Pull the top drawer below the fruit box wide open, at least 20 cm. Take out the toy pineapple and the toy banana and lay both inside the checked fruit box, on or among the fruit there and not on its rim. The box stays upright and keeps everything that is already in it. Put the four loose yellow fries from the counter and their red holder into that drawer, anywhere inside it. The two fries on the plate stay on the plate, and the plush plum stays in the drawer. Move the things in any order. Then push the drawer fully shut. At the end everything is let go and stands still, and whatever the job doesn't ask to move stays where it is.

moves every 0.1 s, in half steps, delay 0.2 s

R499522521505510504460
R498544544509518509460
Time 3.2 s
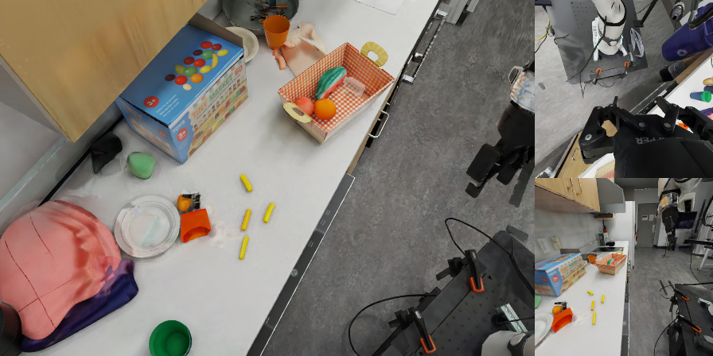C563 R598660323489591460414472459088e656582243

R497556555513524512460
R498568562514530513460
R495570565514532515463
R493568562514534515472
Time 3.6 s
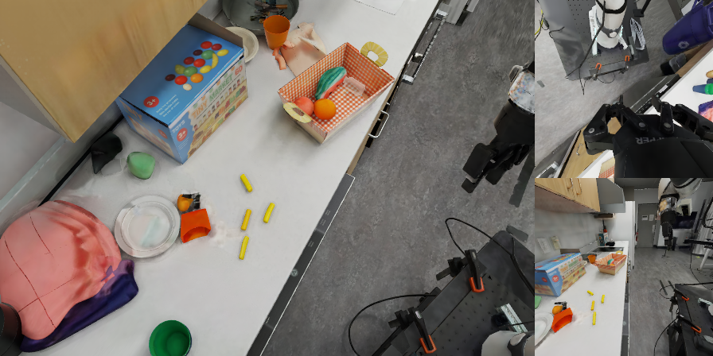C563 R598664327486592464412471461067e656582244

R494568564515534517481
R492568564515536517490
R494564564514534515500
R495566565514534515500
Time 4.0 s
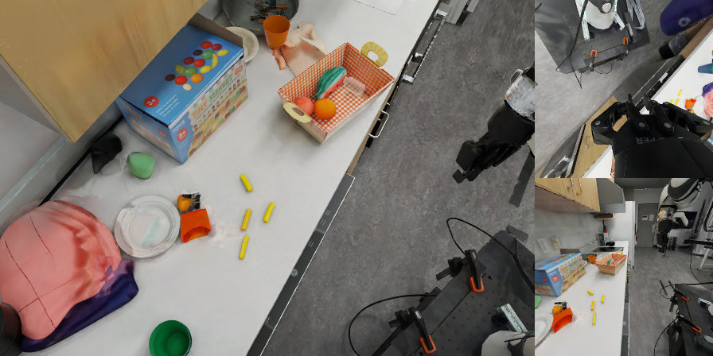C563 R598674337475593473410468472031e655582245

R496568567515534517500
R497566564514532515500
R498570566514532515500
R500570570517530516500
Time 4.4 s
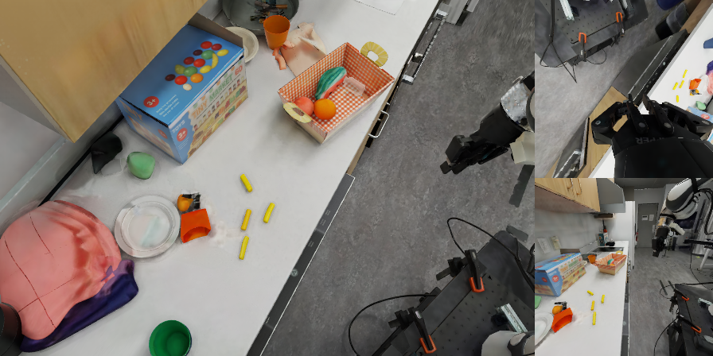C563 R597685348464592487409462485029e654581249

R499568568517528516500
R499570568516528514500
R498572571516530514500
R497568569517528512500
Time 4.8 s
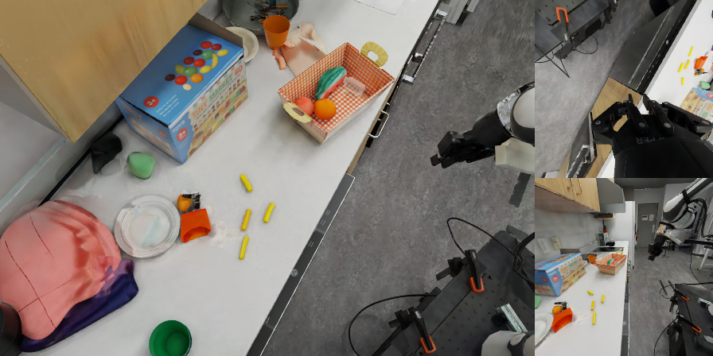C563 R597694358456590500410456497029e650581255

R498572571517528512500
R499574572517528512500
R502570571518528509500
R504572579517528507500
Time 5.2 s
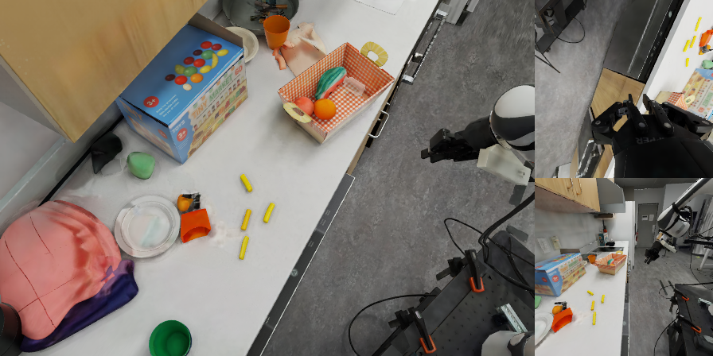C563 R596703366450586512414449505029e646581263

R504570588519528506500
R504568588519528506500
R506570591519528506500
R504574592519528506500
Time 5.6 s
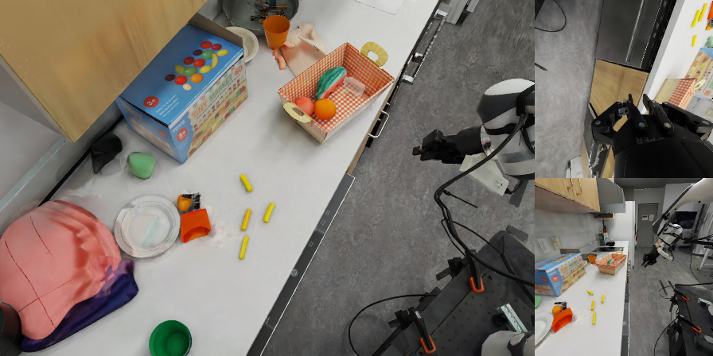C563 R596713373446580526420442514029e637582273

R502570589517526507500
R498572589517526507500
R500572592518528509500
R501568589518528509500
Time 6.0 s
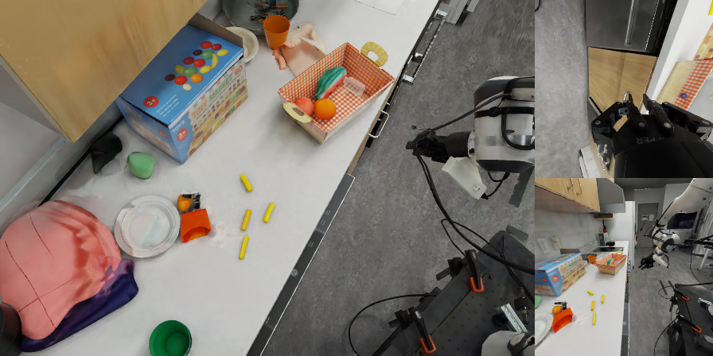C563 R596724385448574542427436522029e625588286

R503570590519528511500
R506568587519526511500
R508564581518524509500
R509550567514518506500
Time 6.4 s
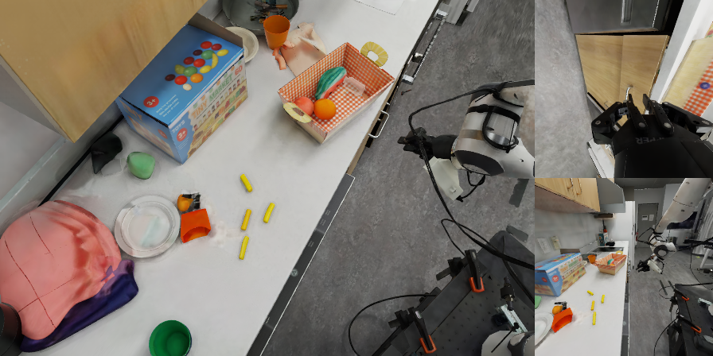C563 R595733395451567555434430527029e616596296

R508540559512516505500
R504530552512514505500
R504524547511514504500
R503520541509512504500
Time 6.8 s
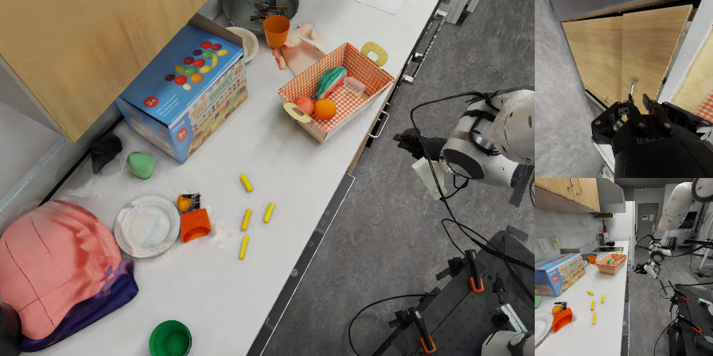C563 R596741402454562564440425530029e610604303

R502518535508508503500
R500514531508506503500
R499514530508506503500
R500512527508508503500
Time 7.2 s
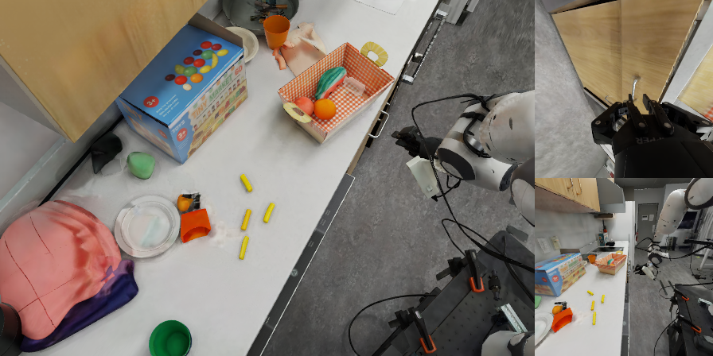C563 R596745407457559568444423531029e607608306

R500512527506508504500
R499508521505506502500
R500504518
R501500515
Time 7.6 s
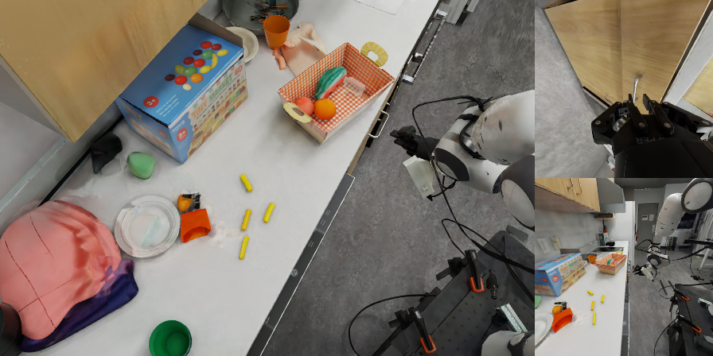C563 R596747409458558570446422531029e606610308

R502498513
R501498511
R501498511
R500498509
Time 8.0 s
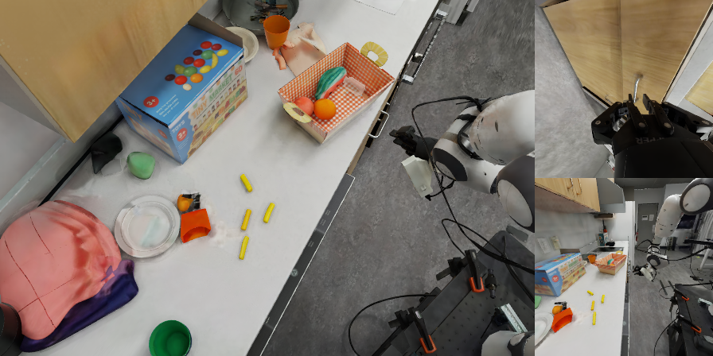C563 R596747410458557571446422532029e605611308

R501498506
hold
hold
hold
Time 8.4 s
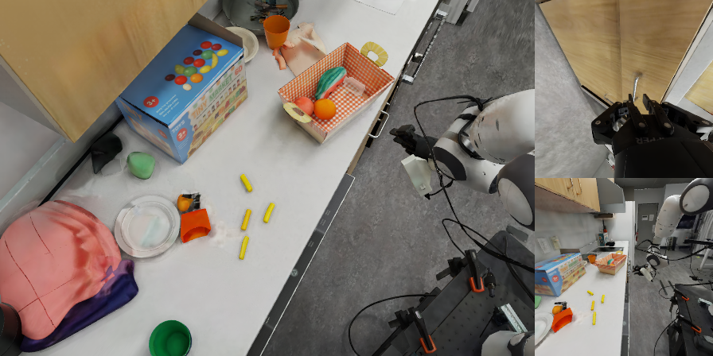C563 R596747411459556572446422531029e605611309

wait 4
R489514514
R481524525
R477532534
R481534530
R485534528
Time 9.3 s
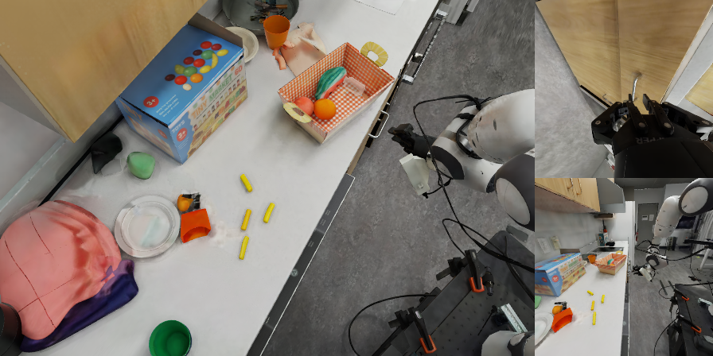C563 R595748413458555572446421530029e605613310

R490530525
R491524522
R492520520
R494518519
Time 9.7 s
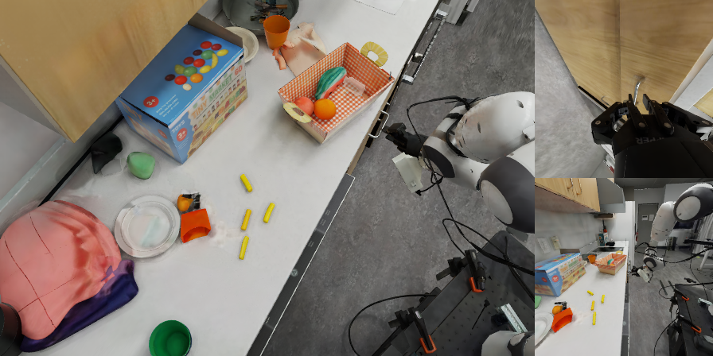C563 R592752416458555572445421528029e603617312

R493516517
R493518517
R496516513494504501500
R500512509494504501500
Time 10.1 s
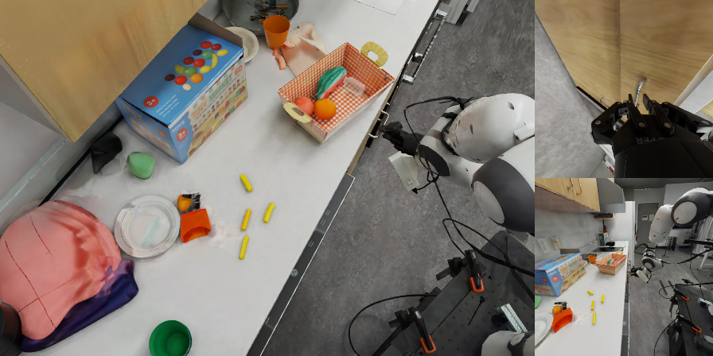C563 R590754419458554572445421528029e602620314

R503510505494504501500
R504506503494504501500
R503506501496504500500
R503504501496504500500
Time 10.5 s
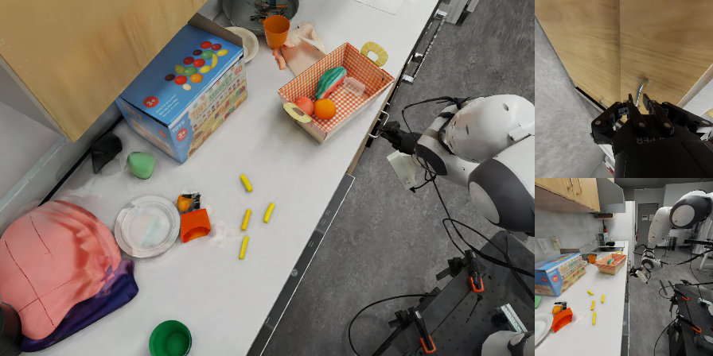C563 R590755420457554572446421528029e601622314

R502504499
hold
hold
R499502498497500499470
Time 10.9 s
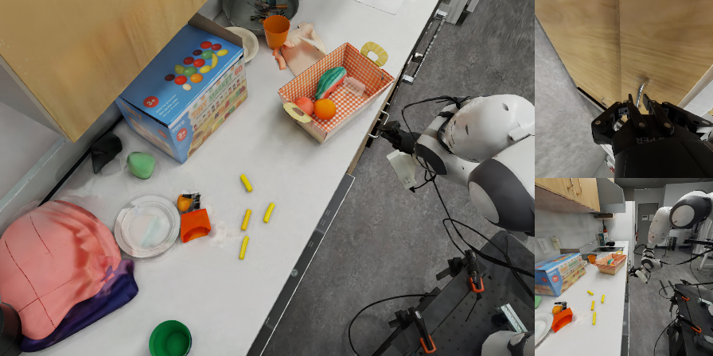C563 R590755420458555572446421529029e601622314

R499500498500498500470
R499500498500498500474
R499500498500498500483
R502504495499498498491
